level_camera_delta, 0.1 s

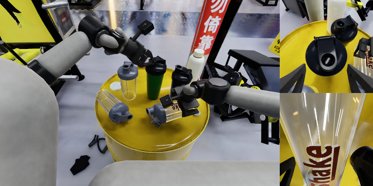R 183 489 395, -6 98 21, -29 -22 93, 89. L 35 301 495, 68 62 40, 50 1 -87, 63. Base. Camera 545, 0 71 70, 100 -1 0

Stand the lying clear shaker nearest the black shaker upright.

R499514500499500500501 L482485491500500500501 B500500500
